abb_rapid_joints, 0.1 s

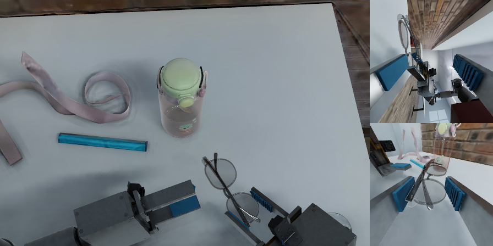R joints 77 -77 39 104 -44 -19 -137, 307 -90 74, 74 60 -30, 63 -78 2, 50. L joints -74 -107 99 -102 -79 70 4, 317 4 115, 27 -95 12, -3 12 99, 74. Camera 81 23 870, 44 -2 -90, -6 -100 0
T_ROB_R: MoveAbsJ [77.3,-77.4,39.3,104.0,-43.8,-18.9,-136.9], vmax, fine, tool0;
T_ROB_R: g_MoveTo 49.6;
T_ROB_L: MoveAbsJ [-74.1,-106.8,98.8,-102.0,-79.3,69.8,3.9], vmax, fine, tool0;
T_ROB_L: g_MoveTo 74.0;

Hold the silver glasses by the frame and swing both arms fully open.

T_ROB_R: g_MoveTo 6.7;
T_ROB_L: MoveAbsJ [-74.8,-107.5,99.3,-100.7,-79.1,69.1,4.7], vmax, fine, tool0;
